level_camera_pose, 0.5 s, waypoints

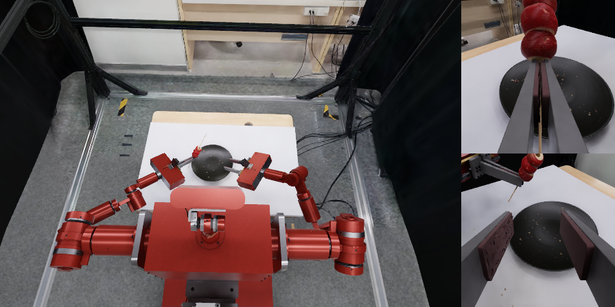R 15 1096 553, -78 45 43, 51 5 86, 41. L -162 1142 604, 75 27 60, 64 -4 -77, 1. Camera 1257, 1 87 49, 100 -2 0
R504774388422545543551505586041 L460786401575527560564496423001

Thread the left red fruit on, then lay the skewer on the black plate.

R517781383427544552558501581041 L469794401547574548572498431000
